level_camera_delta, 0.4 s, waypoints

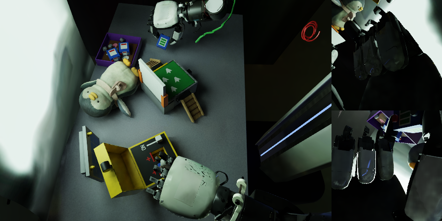R -3 611 630, -27 91 -32, 93 17 -32, 39, tips 41 104 69, 45 40 75, 24 75 5, 38 73 -10, 51 70 -25. L 25 490 97, -6 67 74, -92 -32 21, 35, tips 34 -99 76, 37 -39 78, 22 -73 12, 37 -72 -1, 51 -71 -14. Camera 678, 0 89 46, 100 0 0

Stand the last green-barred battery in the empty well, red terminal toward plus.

R501494507532488494461t500500500l500500500 L500500500500500500506t500500500i500500500
